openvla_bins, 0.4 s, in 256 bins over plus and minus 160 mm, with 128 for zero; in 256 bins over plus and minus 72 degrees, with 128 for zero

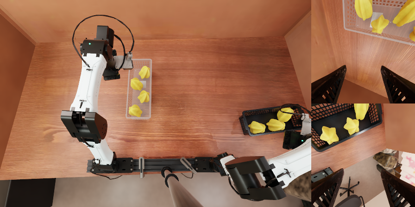R 556 163 653, 37 30 88, 89 17 -43, 81. L -198 -161 779, -7 5 100, 15 99 -4, 80. Camera 896, -2 -31 -95

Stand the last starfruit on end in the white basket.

done
